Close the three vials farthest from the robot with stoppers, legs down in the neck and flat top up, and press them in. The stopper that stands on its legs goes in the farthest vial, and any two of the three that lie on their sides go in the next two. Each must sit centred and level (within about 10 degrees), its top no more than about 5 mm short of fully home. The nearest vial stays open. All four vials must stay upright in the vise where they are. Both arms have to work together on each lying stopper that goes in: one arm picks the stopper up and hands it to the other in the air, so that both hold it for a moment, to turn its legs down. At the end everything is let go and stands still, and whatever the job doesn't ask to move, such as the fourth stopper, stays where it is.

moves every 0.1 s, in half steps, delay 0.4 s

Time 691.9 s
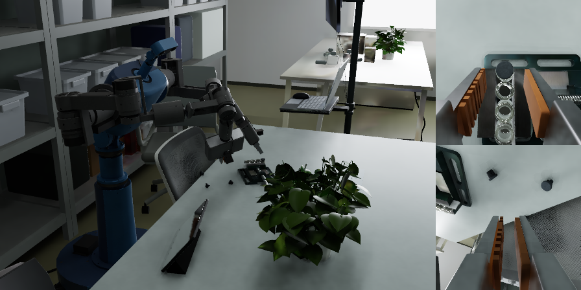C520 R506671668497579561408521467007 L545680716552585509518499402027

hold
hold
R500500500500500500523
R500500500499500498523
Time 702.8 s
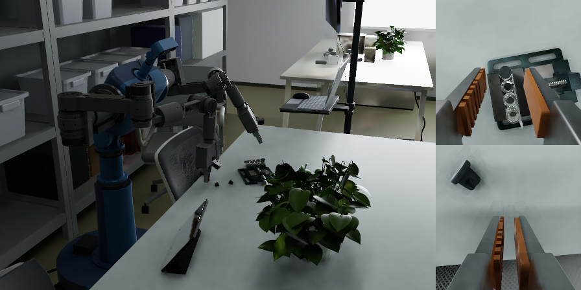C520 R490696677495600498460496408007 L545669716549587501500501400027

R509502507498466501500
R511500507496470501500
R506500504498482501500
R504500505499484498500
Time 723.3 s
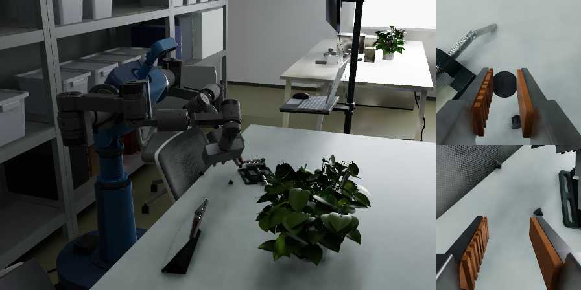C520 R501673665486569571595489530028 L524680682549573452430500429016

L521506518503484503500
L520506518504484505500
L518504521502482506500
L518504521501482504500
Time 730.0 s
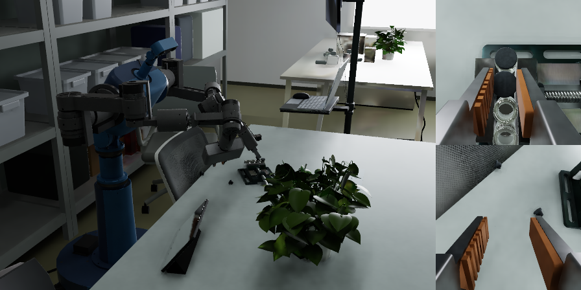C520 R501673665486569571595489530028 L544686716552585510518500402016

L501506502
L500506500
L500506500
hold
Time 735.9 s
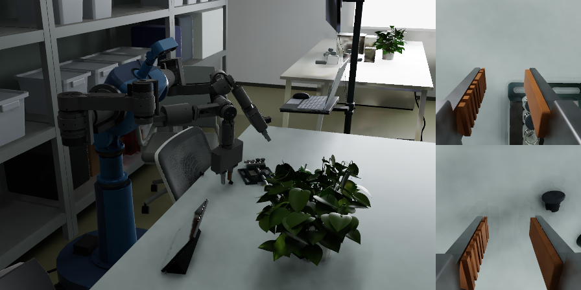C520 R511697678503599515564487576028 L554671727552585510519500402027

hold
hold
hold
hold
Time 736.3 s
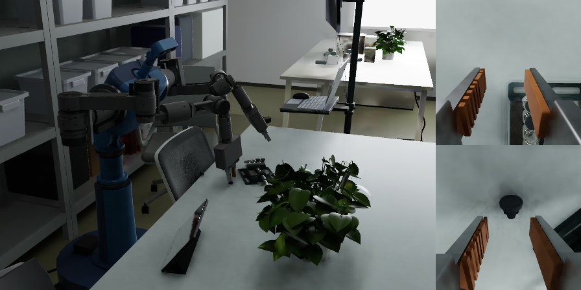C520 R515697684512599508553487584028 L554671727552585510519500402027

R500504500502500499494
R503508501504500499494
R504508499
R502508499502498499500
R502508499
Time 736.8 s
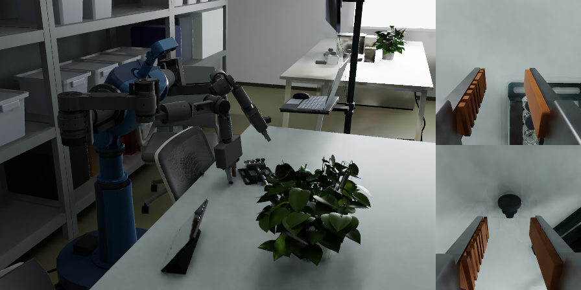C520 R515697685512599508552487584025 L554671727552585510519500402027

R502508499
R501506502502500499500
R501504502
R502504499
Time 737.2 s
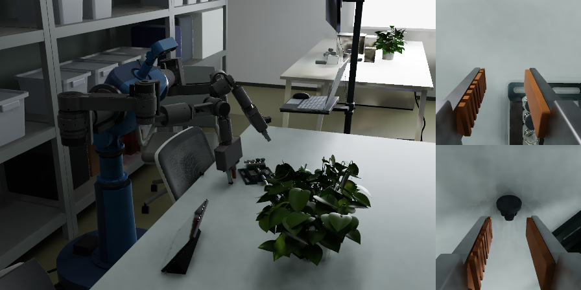C520 R516698685513599510552485584023 L554671727552585510519500402027

R500506500
R500506500
R500504500
R500504500
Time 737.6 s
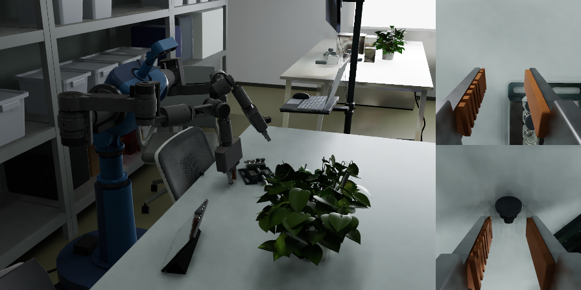C520 R516699685513599511551484584023 L554671727552585510519500402027

R502504499
R503504501
R501504502
R501504502
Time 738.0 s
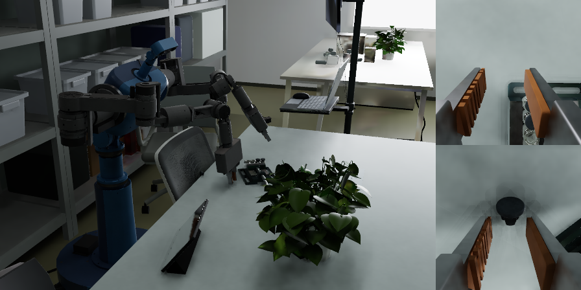C520 R516701684513599511552484584023 L554671727552585510519500402027

R500504500
R500504500
hold
hold
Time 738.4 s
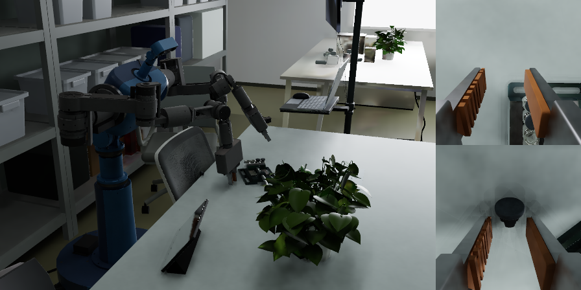C520 R516701685513599511552484584023 L554671727552585510519500402027

hold
hold
R500502500496500499492
R500502500491498499492
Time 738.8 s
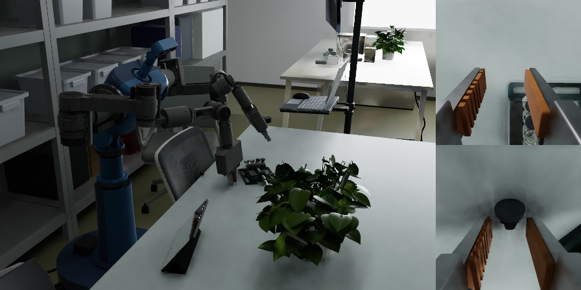C520 R516702685513599511552484584023 L554671727552585510519500402027

R499502503
R500504500
R500502500500500500493
R500500500500500500493
hold
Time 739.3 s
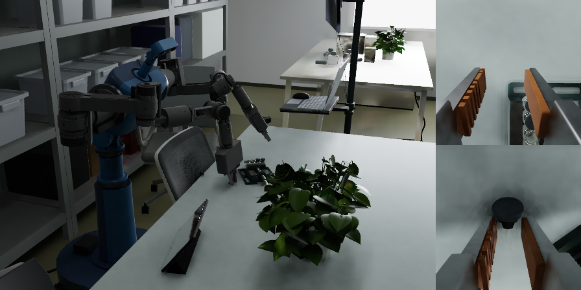C520 R516702685514599508551486585016 L554671727552585510519500402027

hold
hold
hold
hold
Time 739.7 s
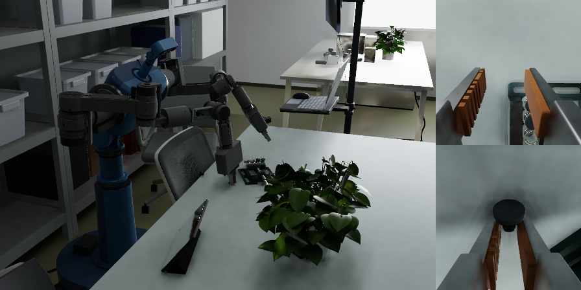C520 R516702685514599508551486585011 L554671727552585510519500402027

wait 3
R500494500
R500488500
R500484500
R500480500
R500478500
R500478500
R500486500
hold
hold
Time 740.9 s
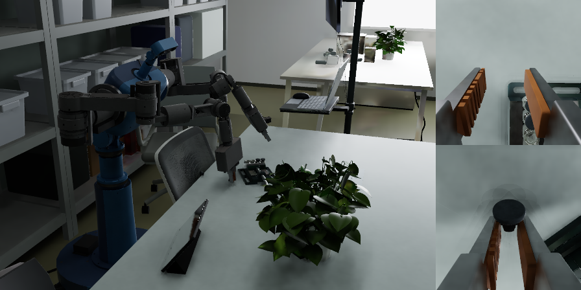C520 R516699685514599508551487585011 L554671727552585510519500402027

hold
R497496492506506504500
R493492486511512507500
R491486480517520511500
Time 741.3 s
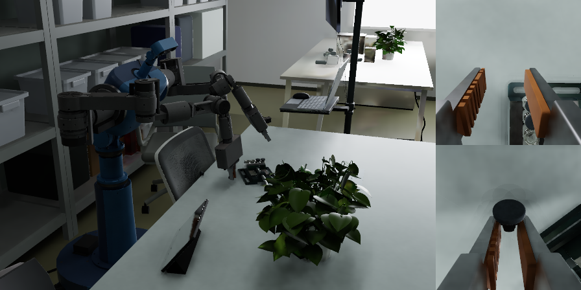C520 R516697685514599508551486585011 L554671727552585510519500402027

R488480474520524514500
R490474474520524514500
R489472476522524513500
R491466480524524513500
R491462480524522513500
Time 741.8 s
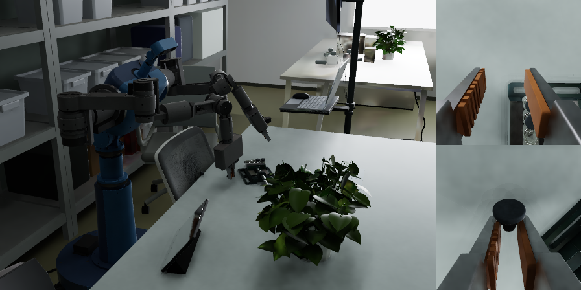C520 R514695682508598516561482578011 L554671727552585510519500402027

R491458482524522514500
R491454482524522514500
R492448484526522512500
R492444484526522512500
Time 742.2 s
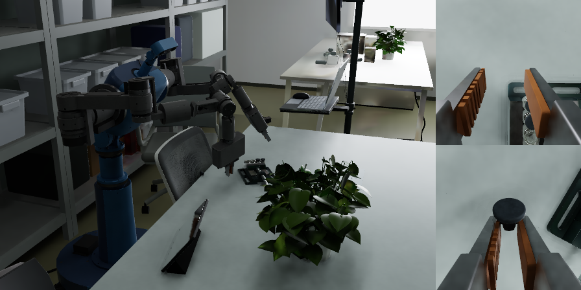C520 R512688678503595531575477562011 L554671727552585510519500402027

R492438484526522512500
R493434486528520511500
R497462491517510506500
R501490496
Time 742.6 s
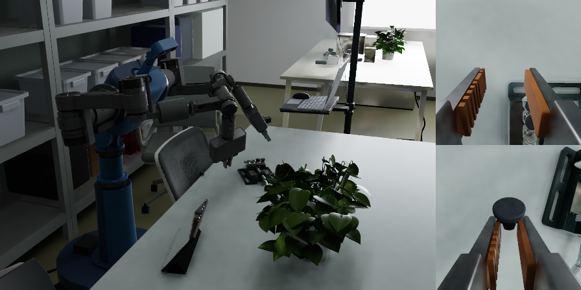C520 R510678675500587549586476544011 L554671727552585510519500402027

hold
hold
hold
L501502491499508498500
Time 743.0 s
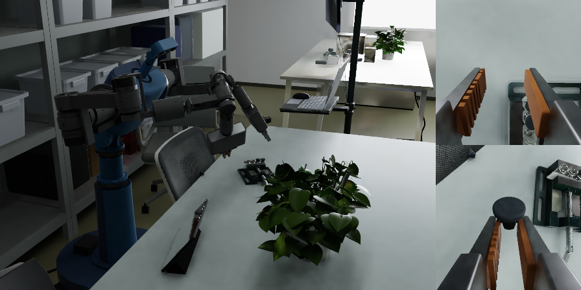C520 R509668672501579561592476531011 L554671727552585510519500402027

L501508468499526492500
L496510437501546485500
L483510408501566478500
L458506385499582473500
L427496376497590469500
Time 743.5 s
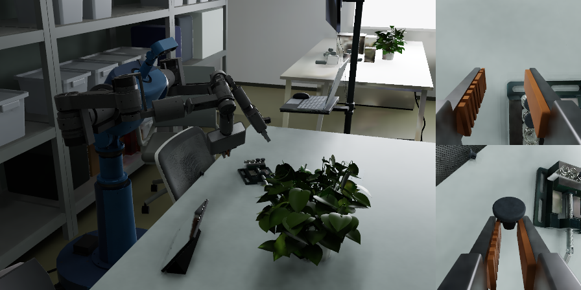C520 R509668672500579561592476531011 L554671725554584507513500401027

L391482372496596465500
L364470384491594463500
L354462409489582464500
L354456432488572468500
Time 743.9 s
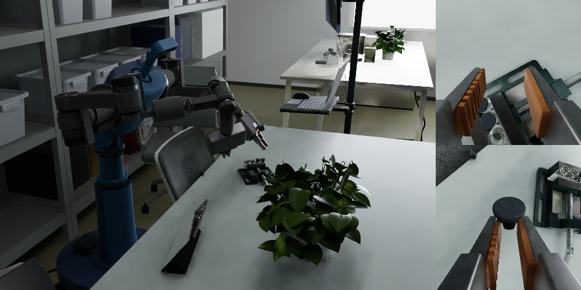C520 R509668672500579561592476531011 L548672704563573475460503408027

L378460457488554474500
L427474480490530484500
L475492494496510495500
L496498499
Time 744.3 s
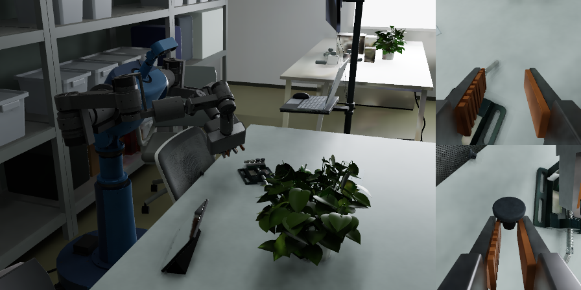C520 R509668672500579561592476531011 L519665681549554432414518452027

hold
hold
hold
L501502496
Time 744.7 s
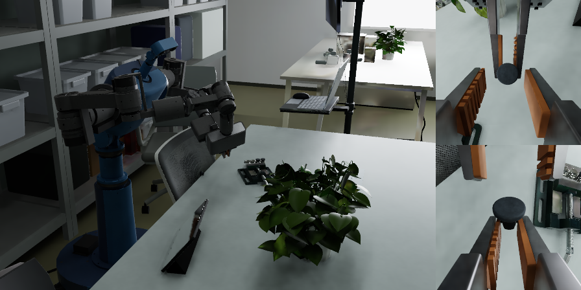C520 R509668672500579561592476531011 L506661677540546421408524468027

L502504493
L502502493
L501502496
L501502496
L501502496503500501500
L501502496
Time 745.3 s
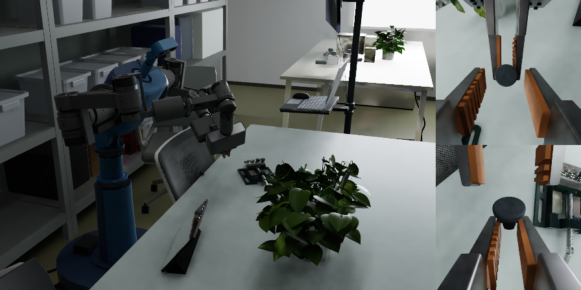C520 R509668672500579561592476531011 L506662676539546421408524468027

L502502495
L502502495
L501502496
L501502496
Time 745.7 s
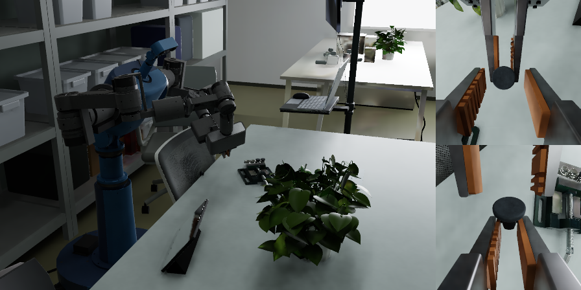C520 R509668672500579561592476531011 L506662675539547421408524469027

hold
L501502497
L501502497
L501502497
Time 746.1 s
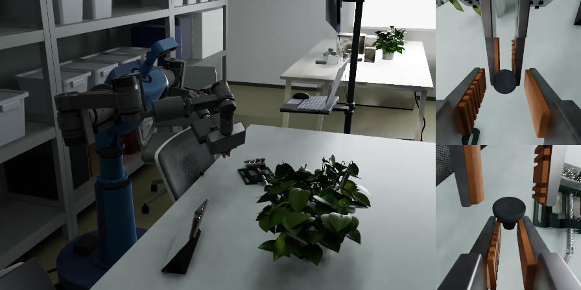C520 R509668672500579561592476531011 L506662674539547421408524469027

L502502495
L501502496
hold
hold
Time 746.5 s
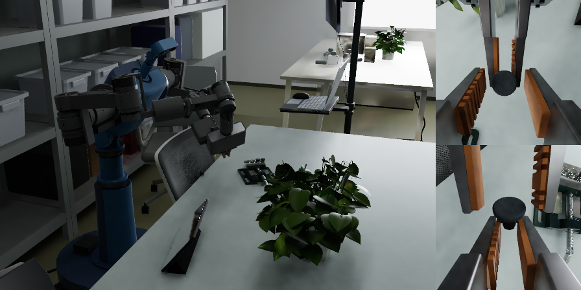C520 R509668672500579561592476531011 L507663674539547421408524469027

hold
hold
L502500499
L504502501
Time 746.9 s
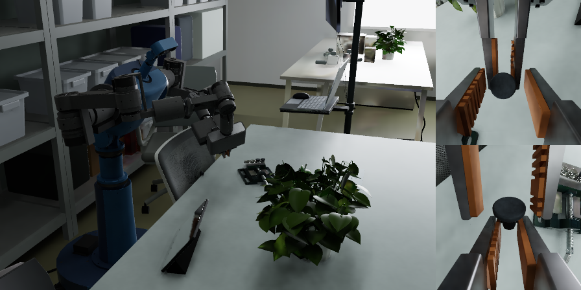C520 R509668672500579561592476531011 L507663673539547421408524469027

L502500499500500500485
L500500500500500500485
L500500500500500500495
hold
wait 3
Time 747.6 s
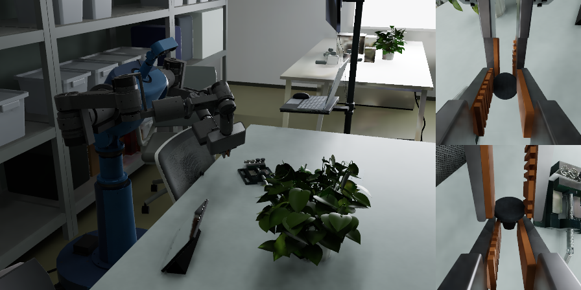C520 R509668672500579561592476531011 L507663673539547421408524469016

hold
hold
hold
R500500500500500500509
R500500500500500500509
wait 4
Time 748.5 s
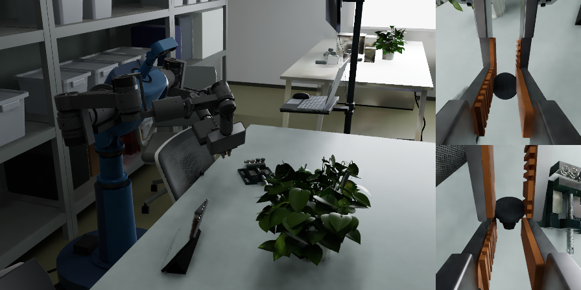C520 R509668672500579561592476531019 L507663673539547421408524469015

R500496494
R500490489
R501476478499500498509
R502466470499500498509
R501478480
R501494496
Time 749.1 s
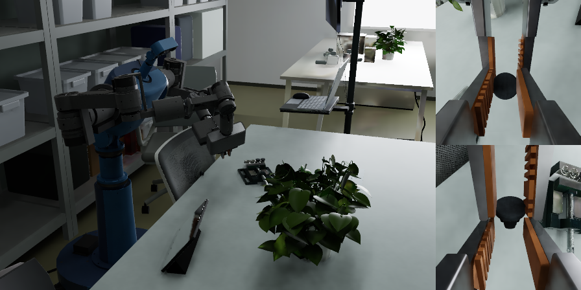C520 R508667671500579561592476531019 L507663673539547421408524469015

hold
hold
hold
hold
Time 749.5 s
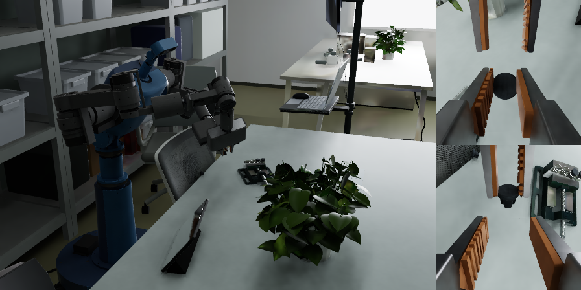C520 R509662667501579561592475531028 L507663673539547421408524469015

L510504503501494504500
L538520510502480512500
L570538521506462523500
L591550539510444533500
L597552556509432535500
L594552576509422537500
L580548590509414537500
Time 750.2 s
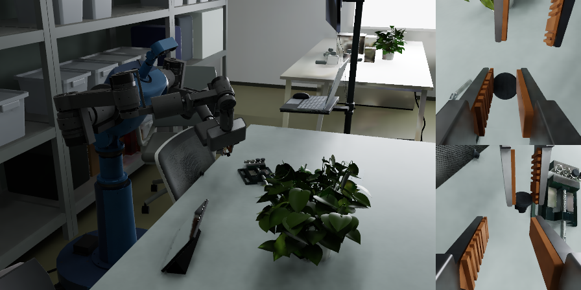C520 R509662667501580561592475531028 L513666674544551426411518459015

L559538598508412533500
L533524596506420528500
L512514591506426521500
L499506579506436517500
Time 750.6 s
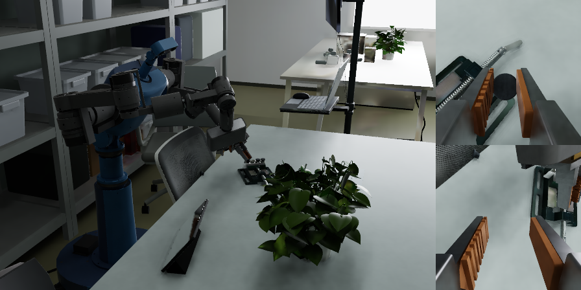C520 R509662667501580561592475531028 L533678689559570460443500418015

L491502557504454511500
L493500532502472506500
L498500511501490502500
hold
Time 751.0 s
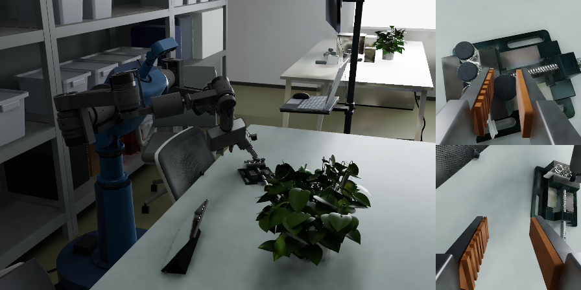C520 R509662667501580561592475531028 L540683709556583499501498400015

hold
hold
hold
hold
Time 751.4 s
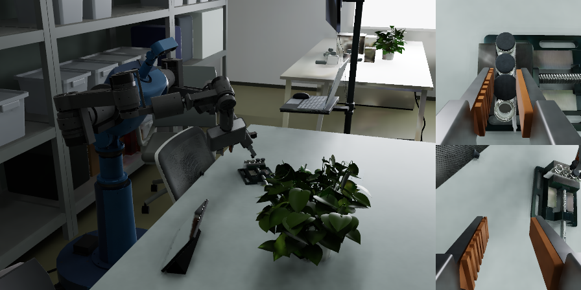C520 R509662667501580561592475531028 L539683715552585509518500402015

L503500501
L503502501
L500504500
L500504500
L500504500
L500504500
L500506500
L501506502
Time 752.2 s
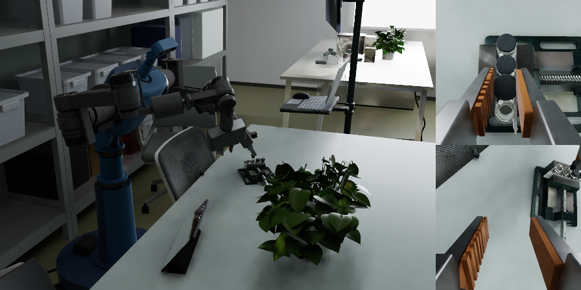C520 R509662667501580561592475531028 L539683716552585510519500402015

L501506502
L502504499
L500504500
L500506500
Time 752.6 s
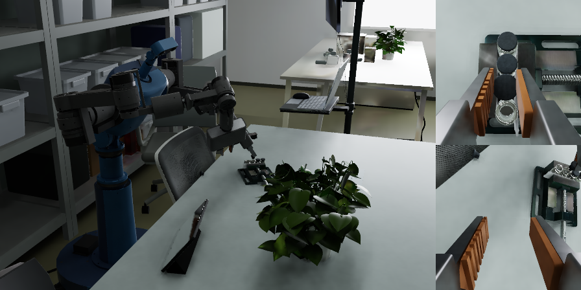C520 R509662667501580561592475531028 L539684716552585510519500402015

L500500500
L500500500
L500500500
hold
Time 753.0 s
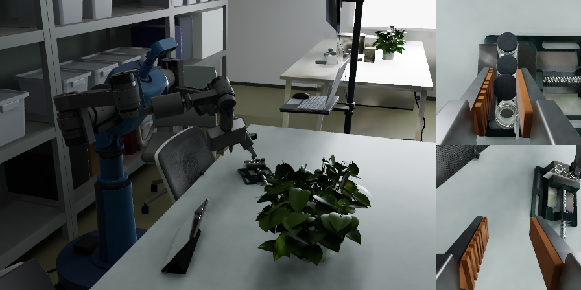C520 R509662667501580561592475531028 L540685716553584510519500402015

L500492500
L500484500
L500490500
hold
hold
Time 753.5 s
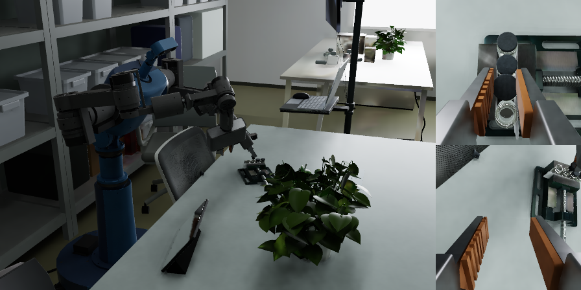C520 R509662667501580561592475531028 L539685716552585510519500402015

hold
hold
L497502499500502500500
hold
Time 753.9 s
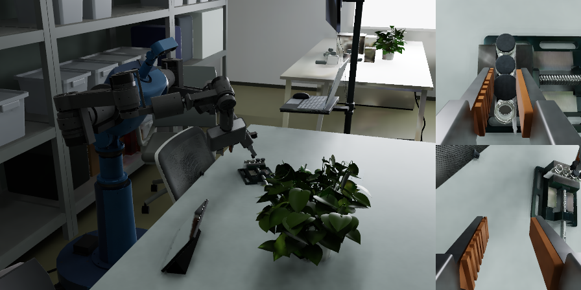C520 R509662667501580561592475531028 L539683715552585509518499402015

L498502501
L500504500
L500506500
L500504500
L500504500
L500504500
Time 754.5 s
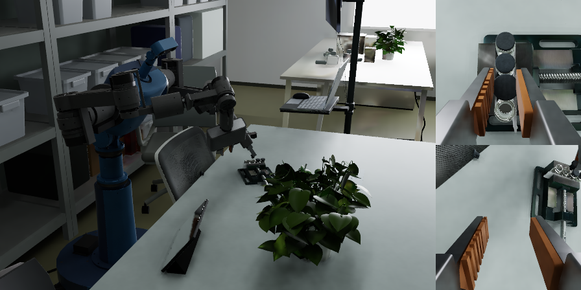C520 R509662667501580561592475531028 L539683715552585509518500402015

L500506500
L500506500
L500504500
L500504500
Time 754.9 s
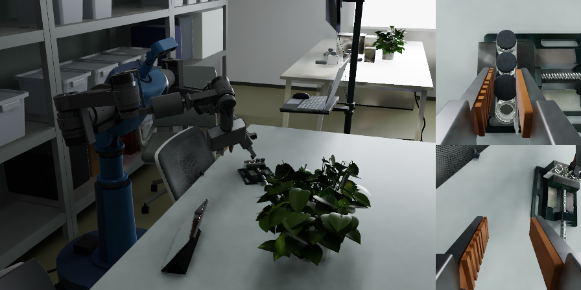C520 R509662667501580561592475531028 L539684716552585509518500402015

L500506500
L500506500
L500504500
L500504500
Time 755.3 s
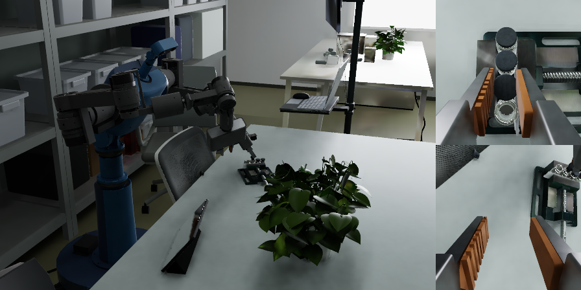C520 R509662667501580561592475531028 L539686716552585509518500402015

L500504500
L500504500
L500504500
L500504500
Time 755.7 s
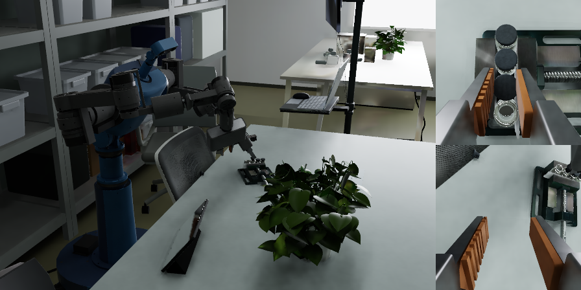C520 R509662667501580561592475531028 L539687716552585509518500402015

L500506500
L500506500
hold
hold
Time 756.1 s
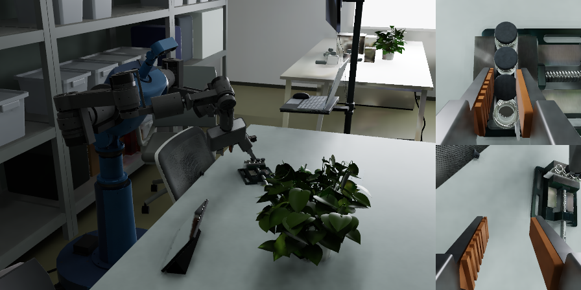C520 R509662667501580561592475531028 L539687716552585509517500402015

hold
hold
hold
L500500500500500500509
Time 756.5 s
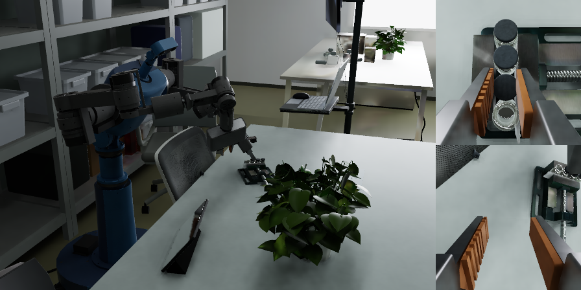C520 R509662667501580561592475531028 L539688716552585509518500402015

L500500500500500500509
hold
hold
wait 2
L500488500
